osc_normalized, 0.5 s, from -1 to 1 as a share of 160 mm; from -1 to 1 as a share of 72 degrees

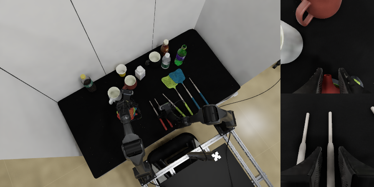R 289 -3 14, 75 9 -65, 0 -99 -13, 22. L 415 182 108, 29 -23 -93, -62 -78 0, 21. Camera 85 254 1362, 26 -13 -96, -49 -87 -1

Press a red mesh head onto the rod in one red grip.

[0.004, -0.001, 0.009, -0.002, -0.005, -0.004, 1.00, 0.002, -0.001, -0.002, 0.000, 0.001, 0.001, 1.00]
